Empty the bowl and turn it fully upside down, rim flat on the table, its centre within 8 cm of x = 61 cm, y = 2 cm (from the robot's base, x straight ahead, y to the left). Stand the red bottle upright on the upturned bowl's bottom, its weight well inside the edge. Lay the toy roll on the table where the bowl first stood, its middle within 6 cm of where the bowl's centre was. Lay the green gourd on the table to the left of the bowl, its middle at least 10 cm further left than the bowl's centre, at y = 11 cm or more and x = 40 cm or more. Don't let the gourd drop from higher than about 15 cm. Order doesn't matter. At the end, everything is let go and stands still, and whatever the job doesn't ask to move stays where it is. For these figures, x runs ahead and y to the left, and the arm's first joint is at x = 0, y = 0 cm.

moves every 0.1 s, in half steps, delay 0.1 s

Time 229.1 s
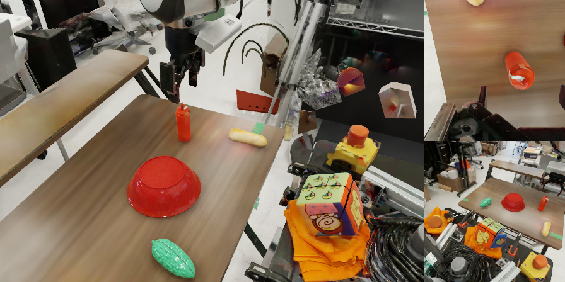C540 R484618423497600500455498411081e558494348

R496502503502502492500
R501500503500502491500
R504500502500502491500
R505498503499502493500
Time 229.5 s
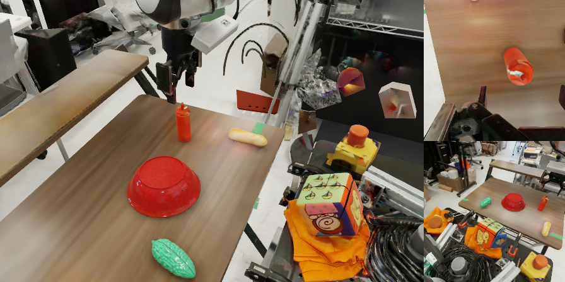C540 R483619424497600500454498411081e557496348

R505498503501502494500
R505500503
R504500502
hold
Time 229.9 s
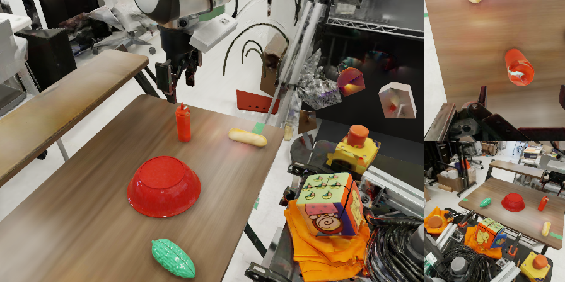C540 R483618424499600500454499411081e557496348

hold
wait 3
R502524492
R503548486
R503568484
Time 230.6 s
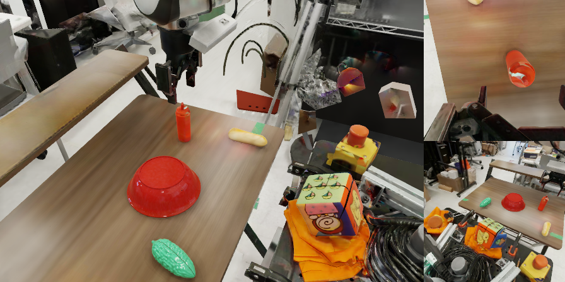C540 R484619424500600500454500411081e556497348

R500578487
R497576492
R496570494
R495544497
